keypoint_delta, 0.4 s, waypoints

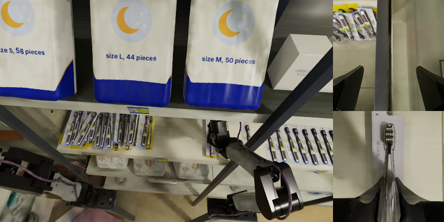R 249 869 419, 9 72 69, 99 -2 -11, 17. L -589 699 261, 4 87 48, -100 0 8, 87. Camera 912, 1 84 55, 100 -2 0

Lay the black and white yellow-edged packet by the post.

R498518506506495502478497506 L500500500496500501505499500
